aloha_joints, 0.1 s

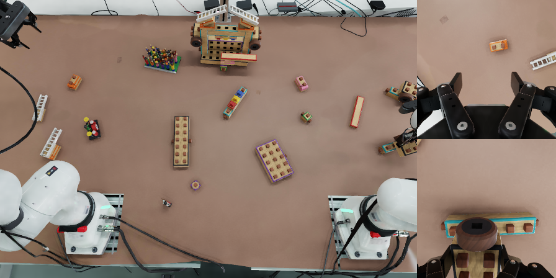R joints -18 -10 -15 -163 -22 148 -30, 271 -725 87, -15 -10 -98, 30 -95 5, 64. L joints 57 7 -37 -110 -4 122 142, 582 707 308, 14 -8 -99, -85 50 -16, 70. Camera -49 58 1044, 33 1 -95, 1 -100 -1
[0.993, 0.123, -0.653, -1.921, -0.065, 2.123, 2.475, 0.79, -0.320, -0.167, -0.260, -2.840, -0.393, 2.577, -0.527, 0.72]

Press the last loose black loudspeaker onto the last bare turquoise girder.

[0.993, 0.123, -0.653, -1.921, -0.065, 2.123, 2.475, 0.79, -0.321, -0.154, -0.261, -2.839, -0.411, 2.593, -0.533, 0.26]
